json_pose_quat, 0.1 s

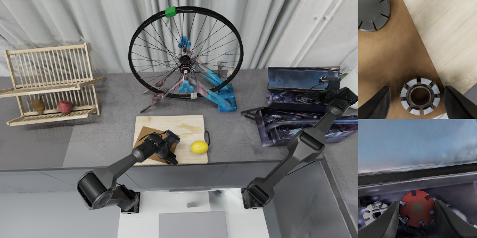R 432 -670 134, 58 -24 -78, -26 -96 10, 36. L 183 110 34, 11 -11 -99, -70 -71 0, 55. Camera -125 47 904, 51 0 -86, -3 -100 -2
{"right": {"position": [0.432, -0.670, 0.134], "rotation": [0.091, 0.937, -0.105, 0.322], "gripper": 0.036}, "left": {"position": [0.183, 0.110, 0.034], "rotation": [0.030, 0.922, -0.378, 0.071], "gripper": 0.055}}

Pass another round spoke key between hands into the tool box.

{"right": {"position": [0.432, -0.665, 0.131], "rotation": [0.084, 0.940, -0.106, 0.313], "gripper": 0.000}, "left": {"position": [0.181, 0.111, 0.033], "rotation": [0.029, 0.923, -0.379, 0.068]}}
